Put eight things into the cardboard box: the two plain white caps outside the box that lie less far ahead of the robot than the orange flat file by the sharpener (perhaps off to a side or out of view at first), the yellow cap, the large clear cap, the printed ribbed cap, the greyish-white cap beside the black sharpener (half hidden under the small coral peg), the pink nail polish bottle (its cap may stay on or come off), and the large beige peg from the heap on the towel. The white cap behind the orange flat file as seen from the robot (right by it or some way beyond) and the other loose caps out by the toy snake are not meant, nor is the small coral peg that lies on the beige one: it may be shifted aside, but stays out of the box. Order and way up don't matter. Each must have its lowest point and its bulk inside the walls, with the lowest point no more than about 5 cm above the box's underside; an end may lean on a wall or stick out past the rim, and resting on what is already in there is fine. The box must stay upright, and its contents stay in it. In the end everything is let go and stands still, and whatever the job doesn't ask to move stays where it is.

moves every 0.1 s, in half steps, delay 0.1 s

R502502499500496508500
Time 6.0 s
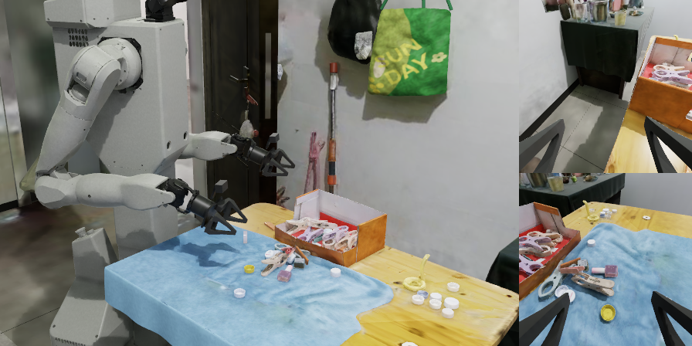C521 R484690642589536471469499405090e336682696 L524688755590532470468502405090e371681802

R504504499502492514500 L499498496
R508502498500484523492 L499498496
R509498495499480527492
R510498491500480529490
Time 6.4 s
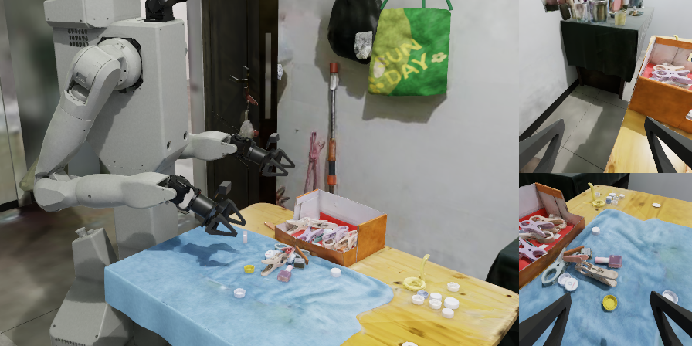C521 R484693643584551480479497402081e338683688 L524688755590532470468502405090e371681802

R510498491500480529495
R510500493500480529492
R515492494498486515495
R510498493498488517500
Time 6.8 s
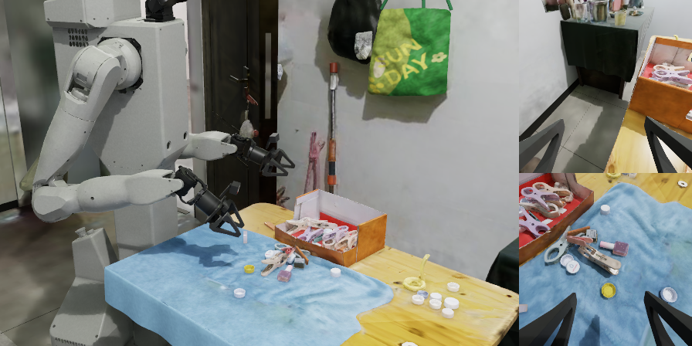C521 R485692642575566490492494400071e341683670 L524688755590532470468502405090e371681802

R505508496501484525495e504384177
R497518497501476541495e528336116
R494520479498472552491e565296083
R491524475497466563494e601258071
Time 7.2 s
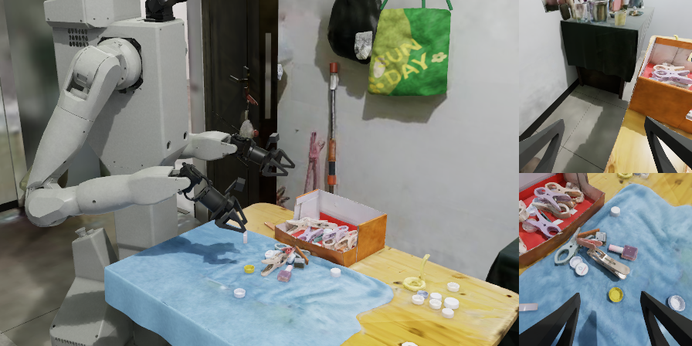C521 R488691645574567496498497400063e343680653 L524688755590532470468502405090e371681802

R484532473498462575492e632218069
R474538459494460585495e662180073
R471556440491464588495e668180105
R467574418487468589500e670186141
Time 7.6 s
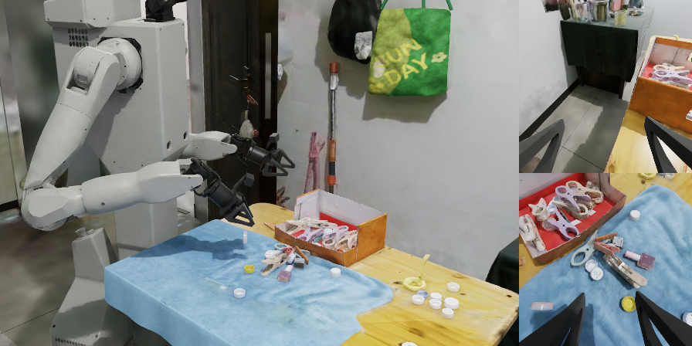C521 R494690654570571509512501401054e351672632 L524688755590532470468502405090e371681802

R460602393484478583500e653206186
R451602375482486578500e632218221
R443596360480494572500e612228251
R439586349481500566500e595242281
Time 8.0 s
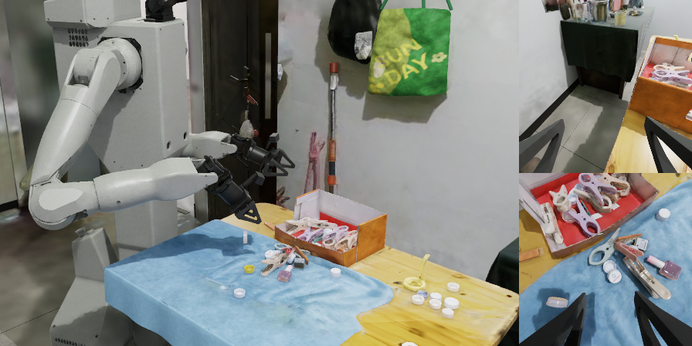C521 R496694661561577518525503403053e362662614 L524688755590532470468502405090e371681802

R440576342479506558500e577258306
R441566340481510551500e564276333
R444554343481512545500e550296358
R450544350482514538500e539316379
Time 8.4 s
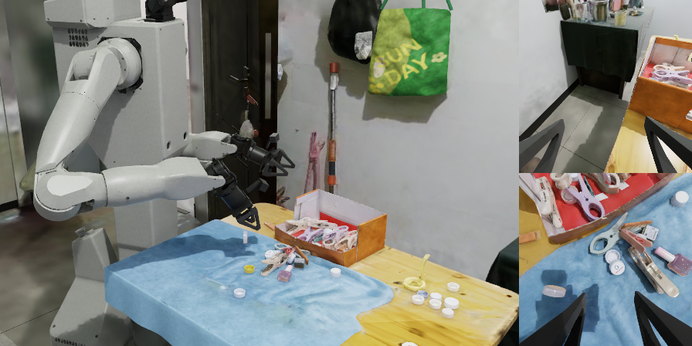C521 R494699659551584519529504404053e369650601 L524688755590532470468502405090e371681802

R457534360484516531500e530338398
R469544374486516525500e526370422
R477542388489514520500e523394440
R486548406491514513500e519424457
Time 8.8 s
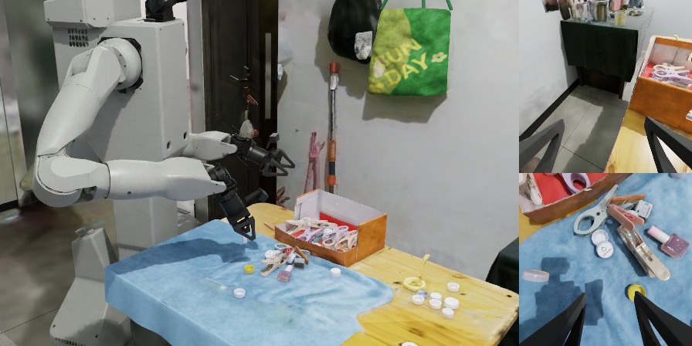C521 R490705651542590514527503404053e373638592 L524688755590532470468502405090e371681802

R496546426492512508500e517448472
R506538446495508504500e517470485
R515520471
R518508489
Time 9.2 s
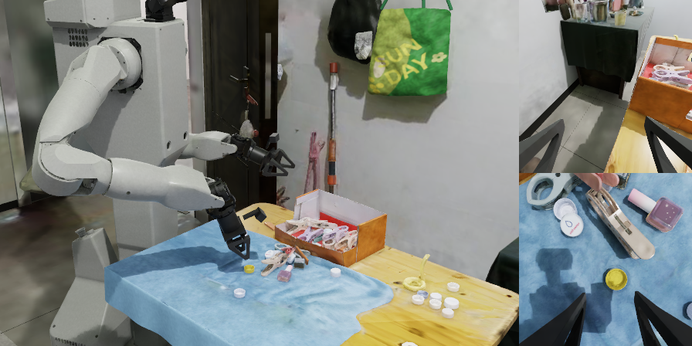C521 R488713640538592509522500402053e375631589 L524688755590532470468502405090e371681802

R510506499
R507508502
R506512500e513492496
R506516498e515490496
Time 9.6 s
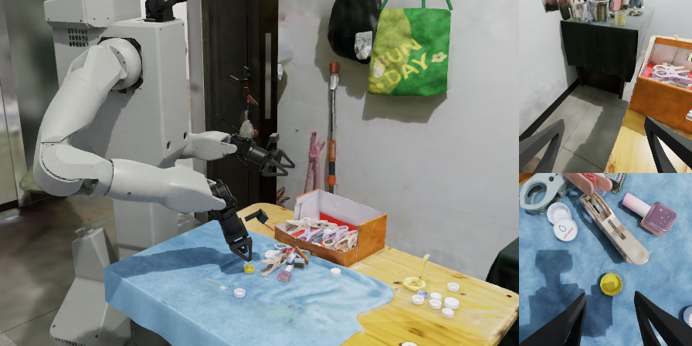C521 R488715641539592509522501403053e376631589 L524688755590532470468502405090e371681802

R511508495
R518498491
R511498495
R506498500
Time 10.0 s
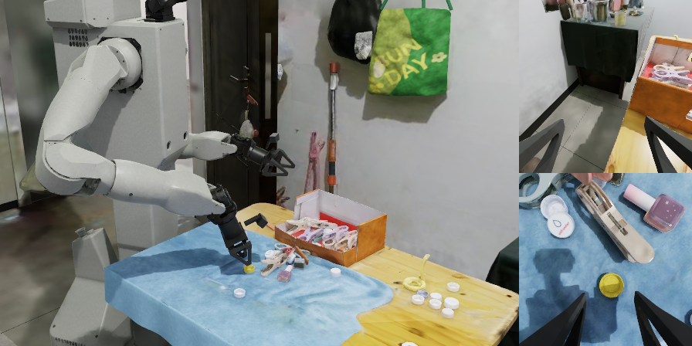C521 R488717640538592509522500402053e377630588 L524688755590532470468502405090e371681802

R506498500
R506498500
R506498500
R504500501
R504500501
hold
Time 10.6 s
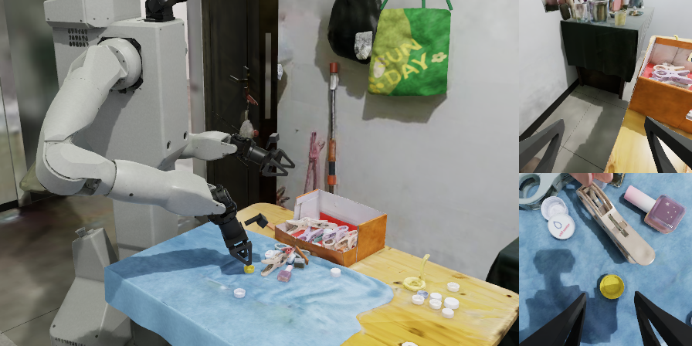C521 R489717641539592509522501402053e378630588 L524688755590532470468502405090e371681802

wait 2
R506510498
R510520497
R510520499
R505518503
R501518504
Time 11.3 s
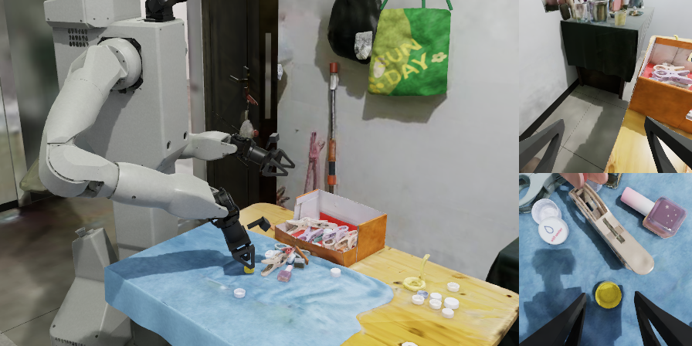C521 R491720640539591509522501402053e379632589 L524688755590532470468502405090e371681802

R500518500e512494499
R500518500e513492496
R503512497
R513502494
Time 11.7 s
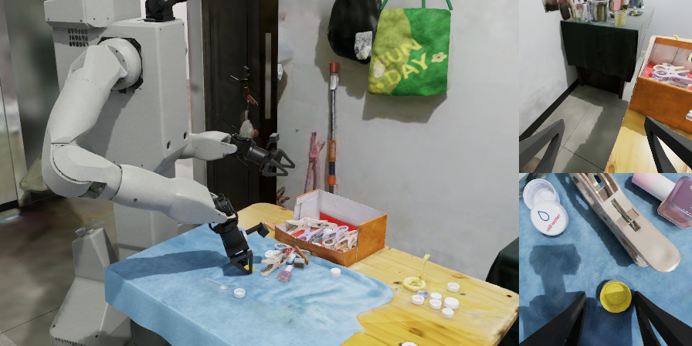C521 R490724641538592510522501402053e381632589 L524688755590532470468502405090e371681802

R505504496498500499464
R500502500498500501464
R500500500500500500478
R500500500500500500488
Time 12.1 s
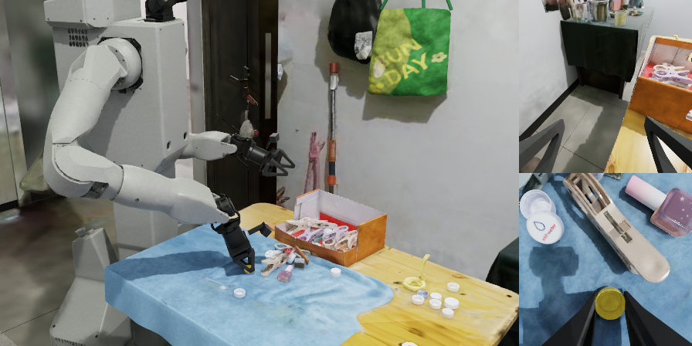C521 R491724640539592509522500402030e381631589 L524688755590532470468502405090e371681802

R498502501500500500488
R498502501500500500488
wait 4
R499482498
R500464500
R500442500
R504426493
R518426499498498499490
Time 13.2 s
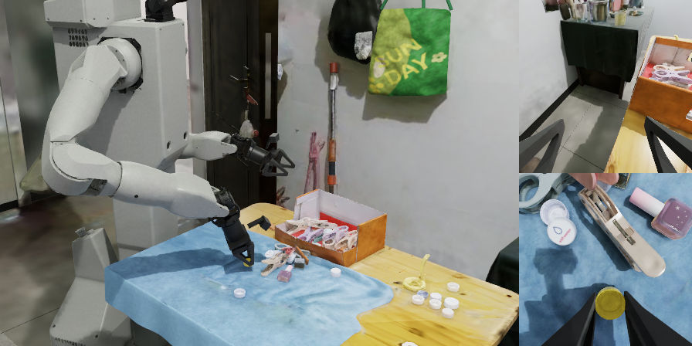C521 R491716642539592510522501403030e381630588 L524688755590532470468502405090e371681802

R530432510498494501490
R547456526497486503490
R562474543497480505490e579498507
R571486553499478504490e594500511
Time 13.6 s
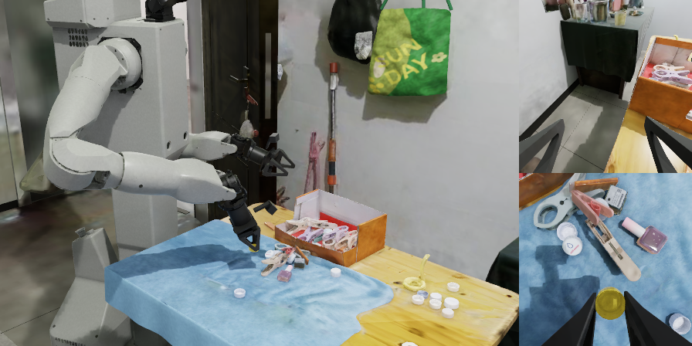C521 R497707644536593510529499404030e387627588 L524688755590532470468502405090e371681802

R575490548497478505490e599496514
R588484542496480501490e603494519
R589480546496480501490
R579484546497480503490
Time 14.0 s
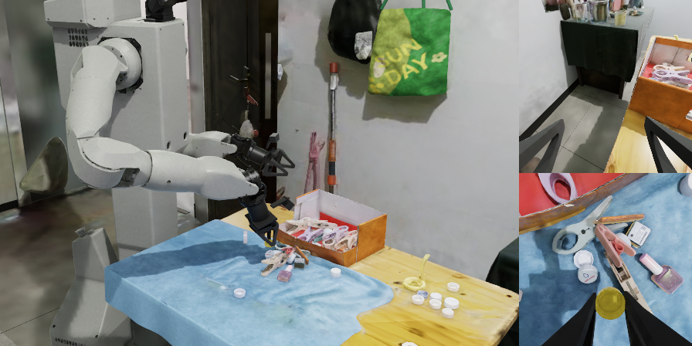C521 R510707653531594514542499409030e404627591 L524688755590532470468502405090e371681802

R572490544497480503490
R566496544497480505490e596470525
R570490543497480503490e597464529
R583480539496482501490
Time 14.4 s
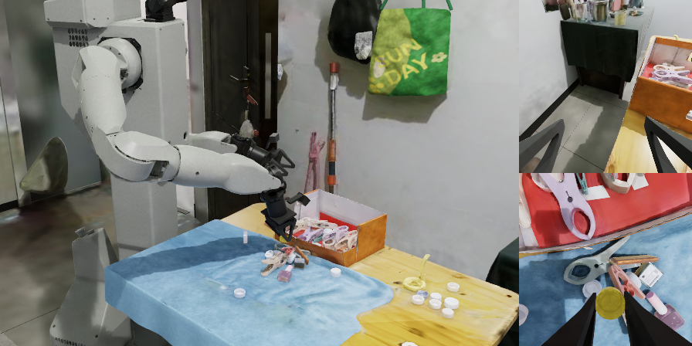C521 R520709661523596516555501416030e421624596 L524688755590532470468502405090e371681802

R585478543496482501490
R575490546497480503490
R567502546495478505490
R543500528496486501490
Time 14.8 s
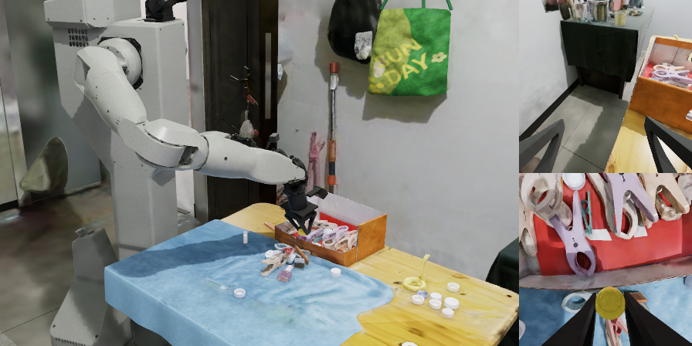C521 R534708668518597517565501424030e437620603 L524688755590532470468502405090e371681802

R535512521498492499490
R525526516
R524538504497496503490e518528528
R508524508e505528519
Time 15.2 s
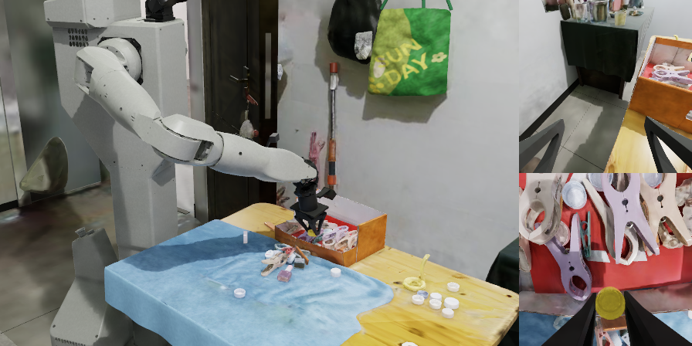C521 R540711670518597516569499427030e444620609 L524688755590532470468502405090e371681802

R499524511
R497524505
R501522502
R500520500
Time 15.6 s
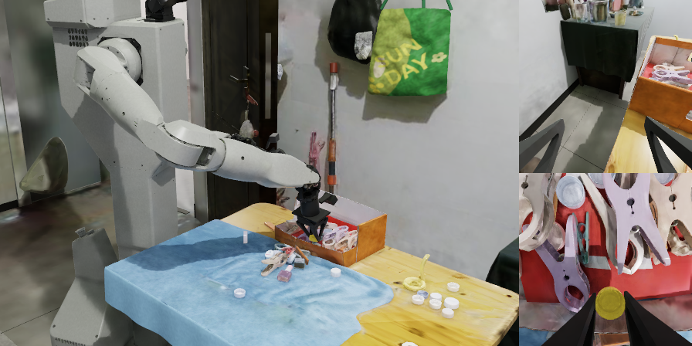C521 R541715672517597516569500428030e444624612 L524688755590532470468502405090e371681802

R499518502e493522506
R499516502e491524507
R497520503
R494522502
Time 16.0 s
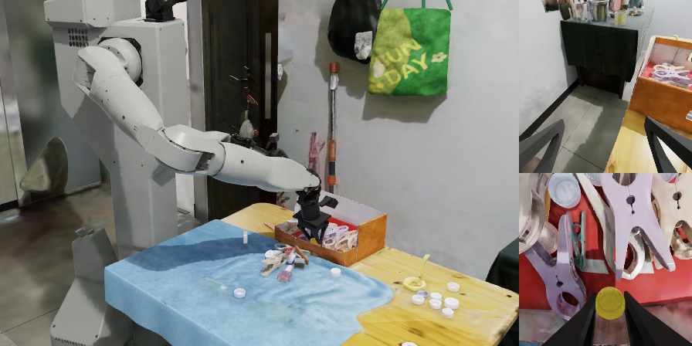C521 R541718672517597516569500428030e444627613 L524688755590532470468502405090e371681802

R499512502
R499504502500500500514
R501500502502500499510
R501500502502500499507
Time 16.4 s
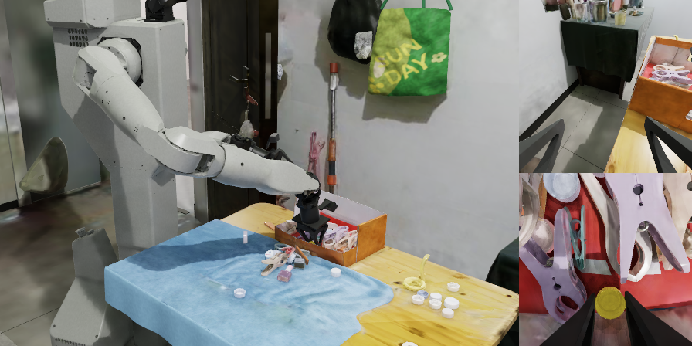C521 R541720672517597517569500428039e444628613 L524688755590532470468502405090e371681802

hold
hold
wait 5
R500482500
R500466500
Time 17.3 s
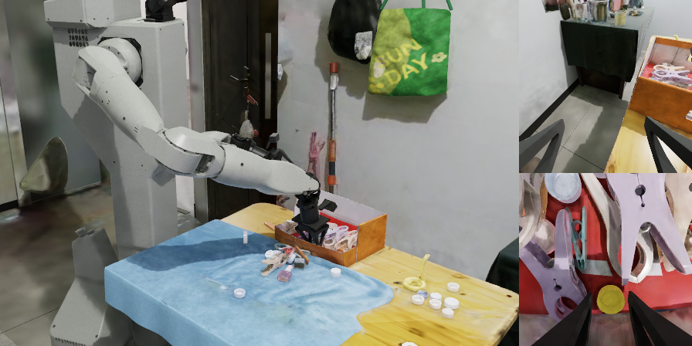C521 R540720673517597517569501428039e443627613 L524688755590532470468502405090e371681802

R499444496
R501426489
R490432472508506500500
R476444459519508503500
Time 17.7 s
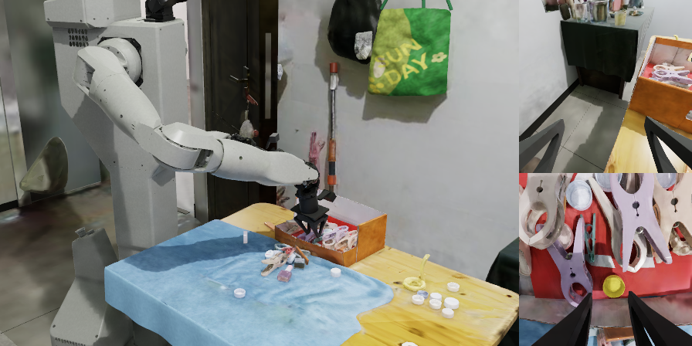C521 R540708673517597519569503428039e441624608 L524688755590532470468502405090e371681802

R461468440525510508493
R453484428525512508493
R455486429524512506492
R453486436527512507500
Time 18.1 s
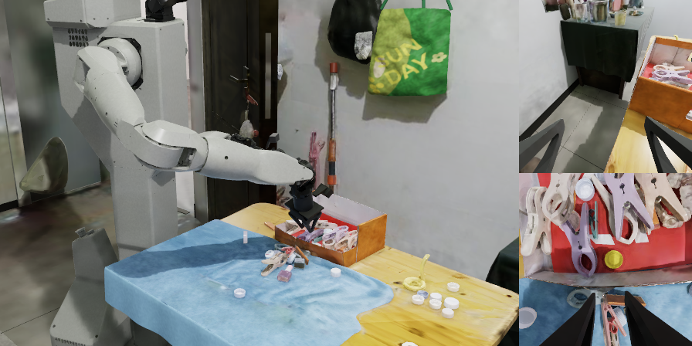C521 R531703662514592536564520425030e431620600 L524688755590532470468502405090e371681802

R454484440527510507493
R456484440527510507500
R457490441529512507493
R458496445529514507500
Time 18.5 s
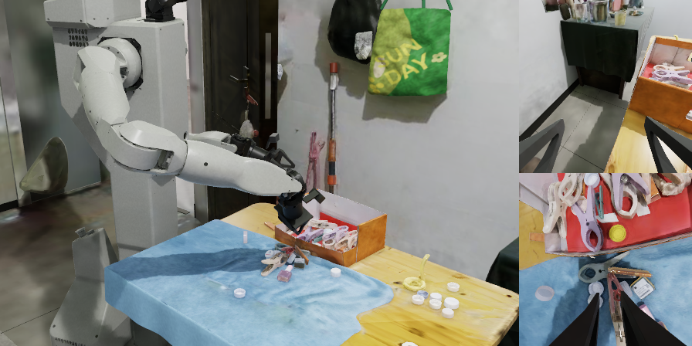C521 R523699654512583554558539428021e419619593 L524688755590532470468502405090e371681802

R470504460518510505500
R478522479507504502500
R484528494
R487526506
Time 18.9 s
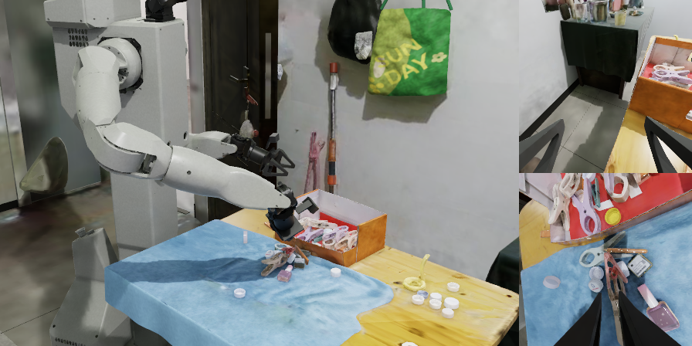C521 R518701647513579560553545428019e412620590 L524688755590532470468502405090e371681802

R487526504502500501500
R490520501
R493514504
R497512505
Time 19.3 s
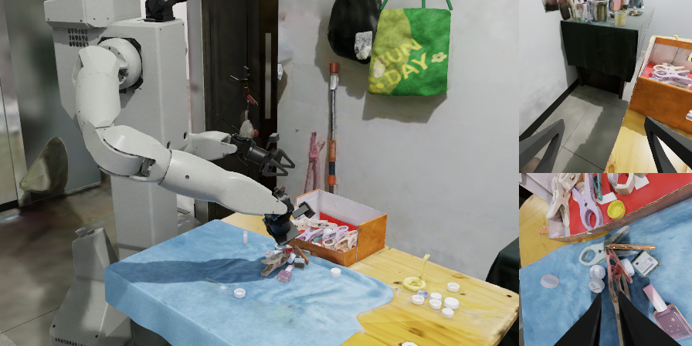C521 R516705648512578561553547429019e412621591 L524688755590532470468502405090e371681802

R497514505
R496516507e497518505
R496516507e495518505
R495514505
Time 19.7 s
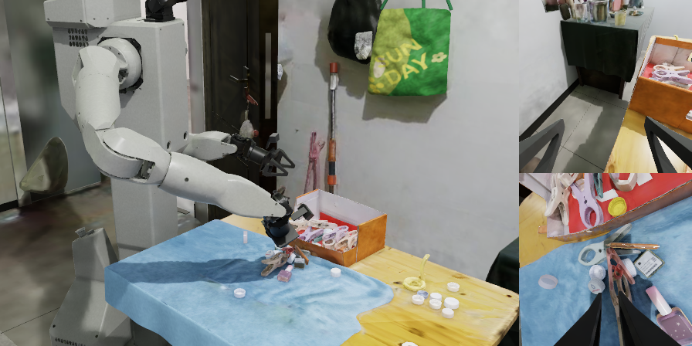C521 R515707649513578562553547430019e411623591 L524688755590532470468502405090e371681802

R497508503
hold
hold
hold
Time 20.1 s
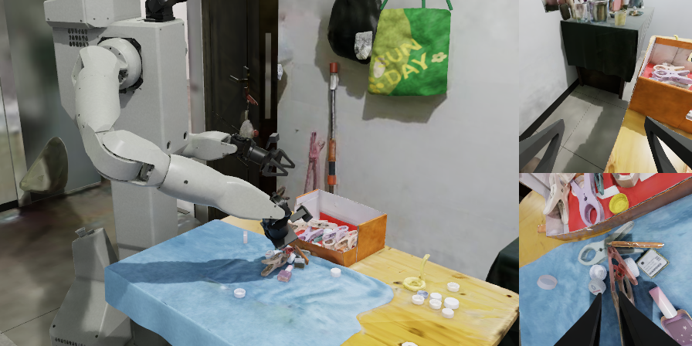C521 R514708649512578562553547430019e411624591 L524688755590532470468502405090e371681802

R503508503497502497500
R504516507495504495500
R500514508
R494512514
R497512511
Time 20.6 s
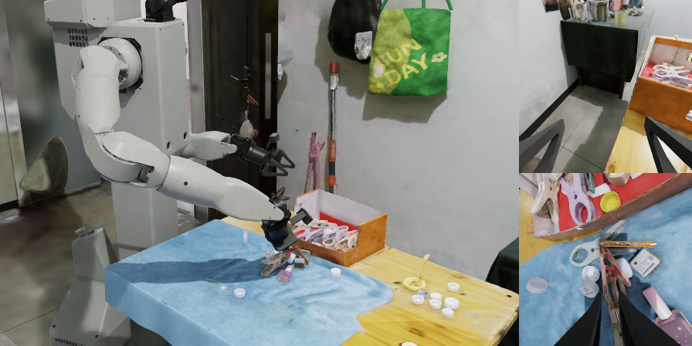C521 R515711649515580558552544427019e411625592 L524688755590532470468502405090e371681802

R497514511
R497516511
R494516510
R497510505502502499482
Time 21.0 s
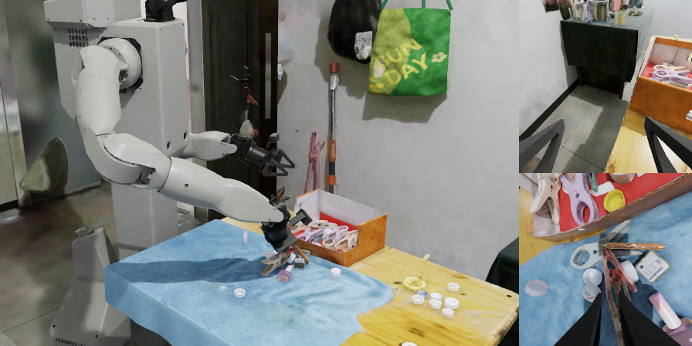C521 R515713651515579559553544427019e411626592 L524688755590532470468502405090e371681802

R499504502502502499482
R498502501500500500494
hold
hold
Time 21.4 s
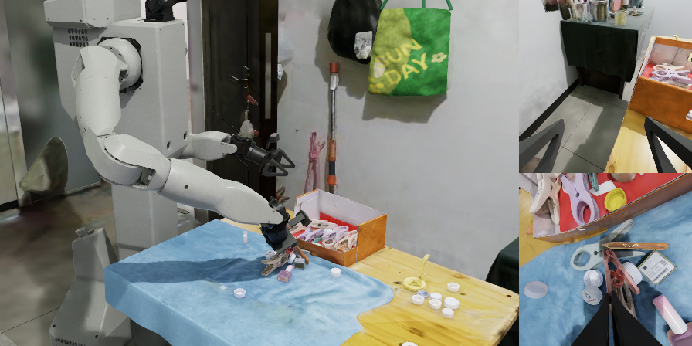C521 R515714652515579559553544428003e411626592 L524688755590532470468502405090e371681802

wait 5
R496492495
R492484488
R499464482499500496498
R507446473500500494498
R528460459498498484498
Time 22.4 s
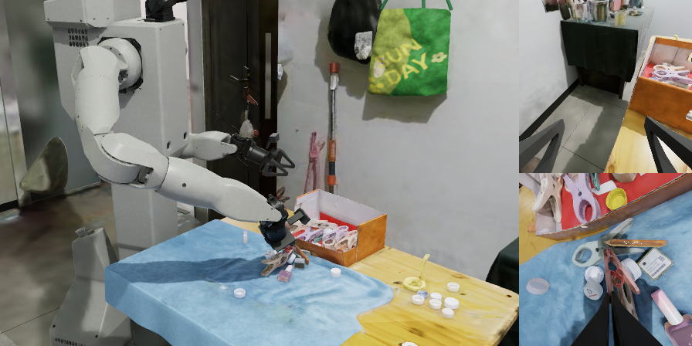C521 R514709649517579559554542427003e409625591 L524688755590532470468502405090e371681802

R544484450496496472498
R548506449496496470498
R542516451497496474498
R540520451496496472498
